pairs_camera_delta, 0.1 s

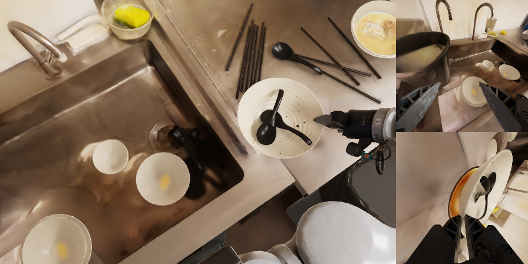R 295 -28 950, -65 -11 75, -71 -24 -66, 2. L -438 321 719, -13 -55 82, 99 -15 6, 78. Camera 1111, 0 -32 -95

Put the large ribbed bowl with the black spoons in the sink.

R: position x=+0 y=-5 z=-17 rotation rx=+0.1 ry=-0.1 rz=+0.1 grip=-2
